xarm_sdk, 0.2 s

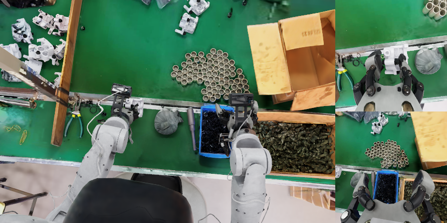R 452 -241 223, 81 13 -58, 16 -99 0, 120. L 417 136 88, 61 -3 -79, -5 -100 0, 43. Camera 216 -45 1173, 18 3 -98, 15 -99 0
right.set_servo_cartesian([452.4, -240.6, 223.1, 179.8, -54.7, 9.6])
right.set_gripper_position(850)
left.set_servo_cartesian([417.2, 136.1, 88.4, 179.9, -37.9, -2.6])
left.set_gripper_position(303)

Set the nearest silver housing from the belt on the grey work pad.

left.set_servo_cartesian([380.6, 133.3, 86.0, 179.8, -37.7, -2.7])
left.set_gripper_position(0)
